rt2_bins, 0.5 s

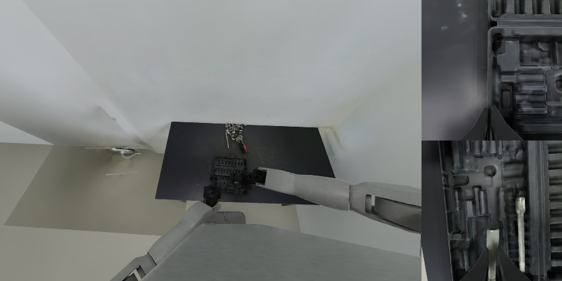R 338 -112 71, 4 34 -94, 99 -13 -1, 9. L 321 54 27, 53 -3 -85, -8 -100 -2, 4. Base. Head 0 63. Camera 162 57 976, 46 1 -89, 1 -100 -1

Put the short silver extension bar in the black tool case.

0 115 129 127 127 128 140 255 128 128 128 128 128 128 255 128 128 128 128 128
